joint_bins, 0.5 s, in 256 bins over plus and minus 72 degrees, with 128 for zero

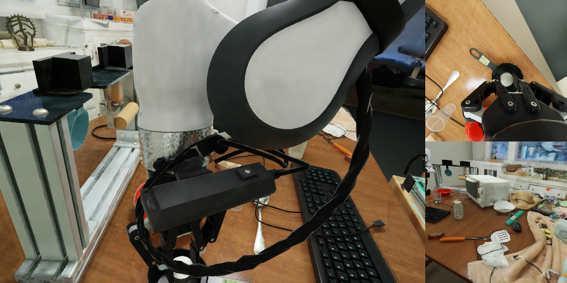R joints 24 41 6 -97 9 134 62, 553 353 52, -17 13 -98, 64 77 -1, 37. Camera 461 560 374, 28 -85 -45, -93 -36 10

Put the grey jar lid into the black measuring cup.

128 128 128 128 128 128 129 151
